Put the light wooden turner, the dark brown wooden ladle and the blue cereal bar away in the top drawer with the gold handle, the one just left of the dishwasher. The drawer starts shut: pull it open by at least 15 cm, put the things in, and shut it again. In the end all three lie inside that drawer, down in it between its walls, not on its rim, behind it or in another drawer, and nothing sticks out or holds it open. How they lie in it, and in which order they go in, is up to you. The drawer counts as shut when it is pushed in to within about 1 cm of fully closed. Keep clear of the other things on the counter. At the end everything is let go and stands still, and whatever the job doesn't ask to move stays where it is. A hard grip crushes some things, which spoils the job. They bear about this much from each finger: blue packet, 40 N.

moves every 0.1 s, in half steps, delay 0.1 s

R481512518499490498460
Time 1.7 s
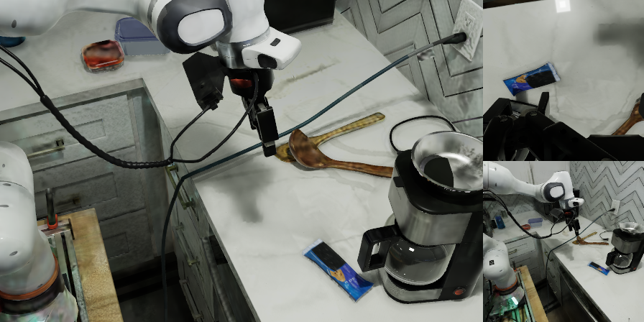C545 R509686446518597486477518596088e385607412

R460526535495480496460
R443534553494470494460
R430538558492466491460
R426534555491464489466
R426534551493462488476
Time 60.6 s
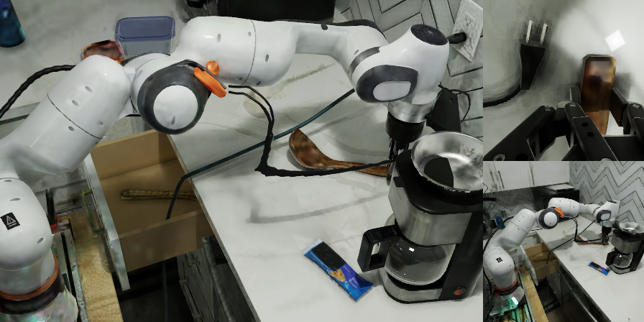C545 R581738479499600499480499402030e467656448

R498504497502498499473
R498504497502498499474
R498504497502498499474
R496504498
R496504498
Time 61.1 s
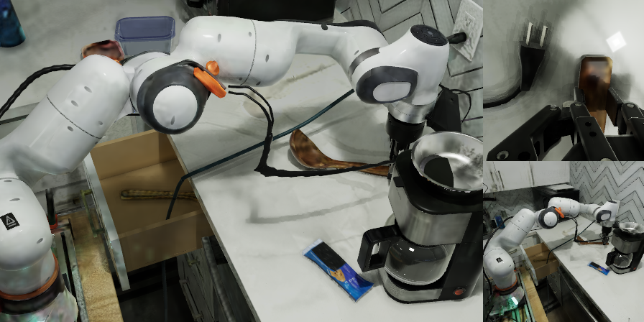C545 R581738479499600500479500402026e467656448

R496504498
R496504498
R499494494
R499484491
R500448472498502501490
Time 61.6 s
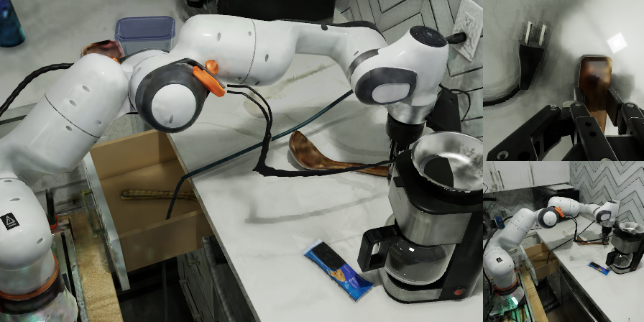C545 R581738478500600500481500402026e466654447

R500412456
R483372459501510502490e477430465
R460344472501516502490e461408462
R440330489504522502490
R444372500505518504490
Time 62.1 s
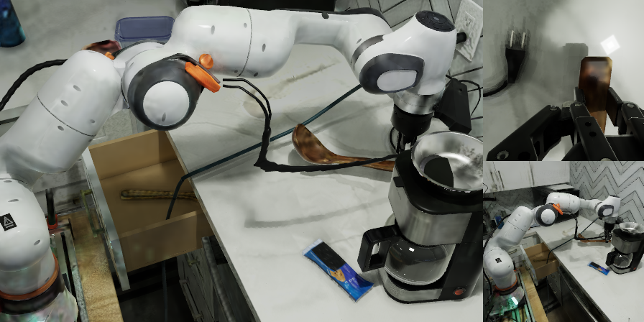C545 R581724472501600498478499402026e464648444

R438378502503520505490
R453422500500516504490
R468452501498514504490
R478474502499510503490
R485486502498510504490
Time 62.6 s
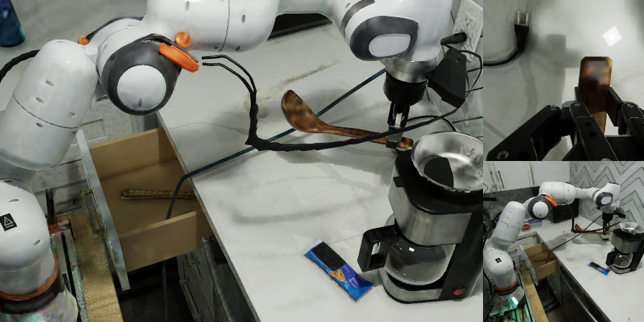C545 R574708472501600501472501404026e458637441

R491486501499510503490
R494482501498508501490
R496482500498506501490
R496482500
R500488500
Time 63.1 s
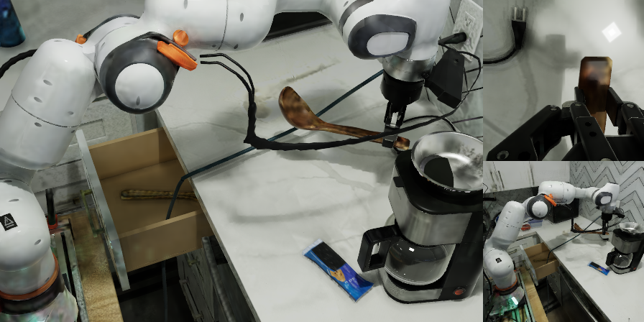C545 R572707472499600500469500405026e457636441

R503494498
R506498499
R504502500
R505504501
R505504501
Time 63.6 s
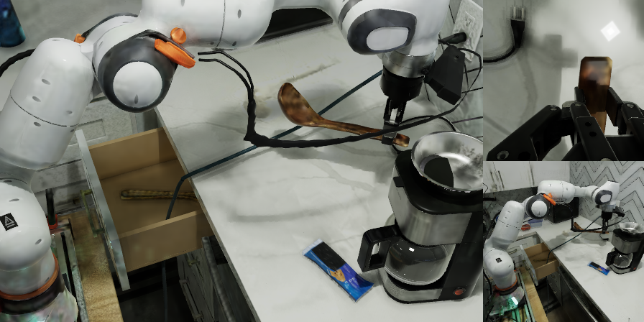C545 R572706472499600500468500405026e457636441

R505506501
R505506501
R505506501
R504504500
hold
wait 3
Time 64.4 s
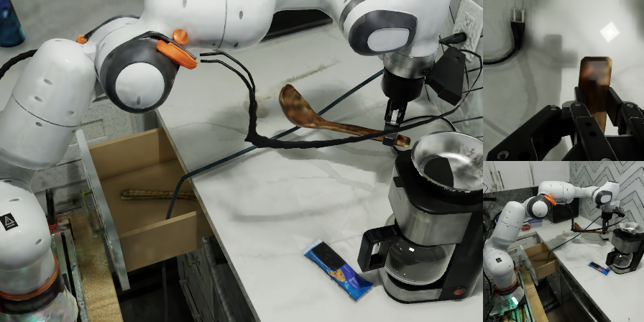C545 R573706472499600499468499405026e457637442

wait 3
R473500509503516501490
R447500517504532502490
R422500525505546504490
R403498529506552506490
R396494529508556505490
R392496526508556505490
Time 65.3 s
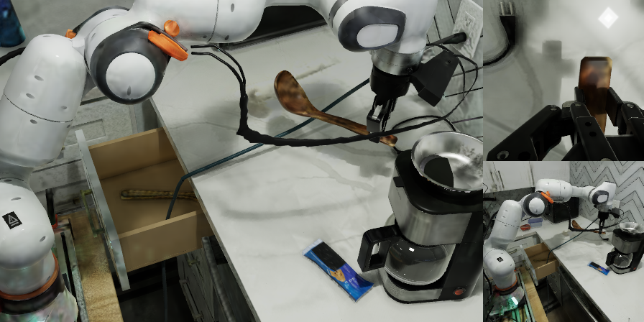C545 R565707475497600499449497414026e453633443

R390498523508558505490
R389500524508558505490
R388502522508558505490
R388502522506558503490
R388502522505556504490
